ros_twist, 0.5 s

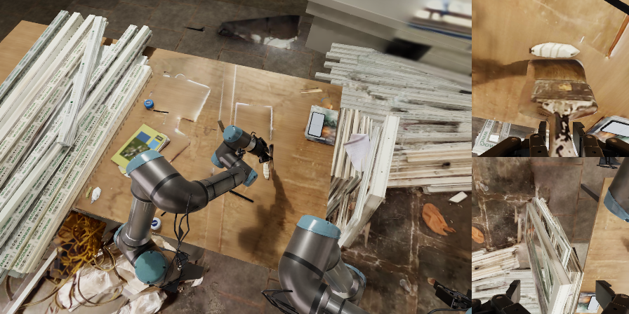R 197 -595 522, 48 1 -88, -1 100 0, 88. L 643 14 207, 21 -60 -77, 94 33 0, 35. Camera 60 33 1358, 41 11 -90, 27 -96 0

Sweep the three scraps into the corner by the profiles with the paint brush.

right_twist: {linear: {x: 0.000, y: 0.000, z: 0.000}, angular: {x: 0.00, y: 0.00, z: 0.00}}
right_gripper: {position: 0.088}
left_twist: {linear: {x: -0.019, y: 0.057, z: 0.000}, angular: {x: 0.00, y: 0.00, z: 0.00}}
left_gripper: {position: 0.000}
